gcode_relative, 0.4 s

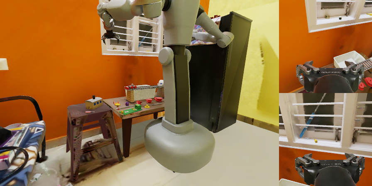R 419 -347 641, 93 25 -28, 26 -97 -1, 102. L 313 448 577, 72 -38 -58, -43 -90 6, 102. Camera -814 885 450, 81 -53 -25, -54 -84 1

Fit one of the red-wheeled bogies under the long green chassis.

T2 G91 G1 X22.1 Y-50.3 Z-100.8 A-0.5 B3.9 C-8.2 S101.8
